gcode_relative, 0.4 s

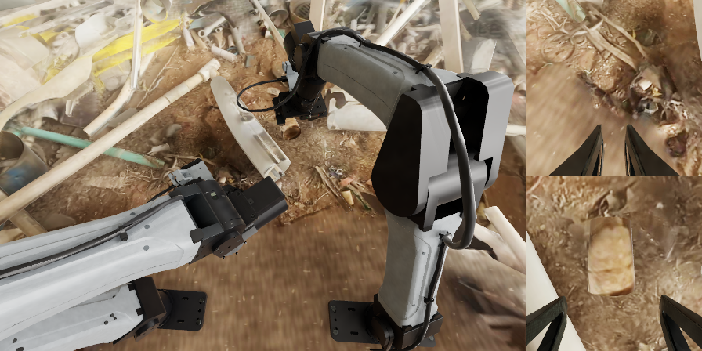R 464 -55 88, 25 9 -96, 26 -97 -2, 80. L 213 136 99, 54 39 -75, 61 -79 2, 21. Camera 54 2 544, 45 4 -89, 5 -100 -1

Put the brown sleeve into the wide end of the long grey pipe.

T1 G91 G1 X0.2 Y-0.3 Z0.0 A0.1 B0.0 C0.0 S80.6
T2 G91 G1 X0.0 Y0.0 Z0.0 A0.0 B0.0 C0.0 S20.4
